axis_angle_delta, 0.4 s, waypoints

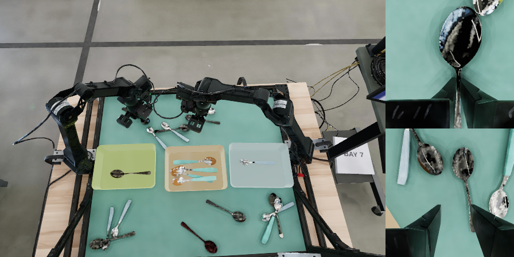R 183 -45 91, 5 8 -100, 92 -39 2, 33. L 243 250 12, -2 3 -100, -83 55 3, 4. Camera -254 4 988, 40 -2 -92, -5 -100 0

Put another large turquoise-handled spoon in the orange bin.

right position: 11.0 0.4 -1.5; rotation: 0.33 -0.01 -0.94 9.6; gripper: 3.4
left gripper: 0.0
